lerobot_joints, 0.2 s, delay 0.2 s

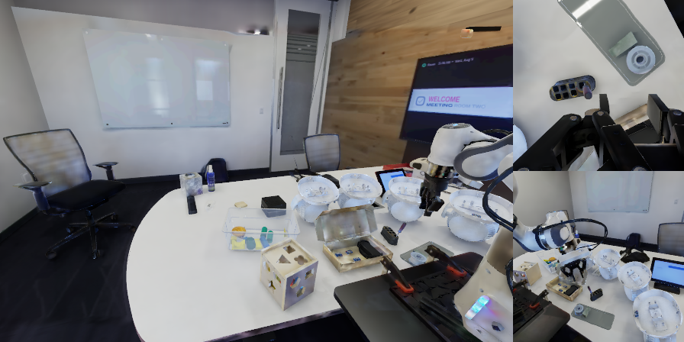R joints -128 36 83 -153 -79 141 -34, 338 -237 241, 9 -16 -98, -81 56 -16, 41. Camera -150 634 655, 89 -29 -35, -29 -96 3
{"j1.pos": -128.1, "j2.pos": 36.3, "j3.pos": 83.2, "j4.pos": -153.4, "j5.pos": -78.9, "j6.pos": 141.4, "j7.pos": -34.4, "grip.pos": 47}

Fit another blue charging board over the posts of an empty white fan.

{"j1.pos": -123.6, "j2.pos": 33.7, "j3.pos": 86.7, "j4.pos": -155.0, "j5.pos": -76.2, "j6.pos": 140.7, "j7.pos": -17.7, "grip.pos": 46}
